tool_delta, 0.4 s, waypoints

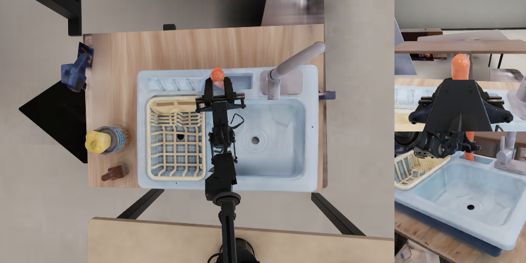R -38 643 69, -10 27 96, 100 3 9, 22. Camera 739, -13 99 -4, 99 13 0

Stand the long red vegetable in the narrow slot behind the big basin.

R490496502501499500487
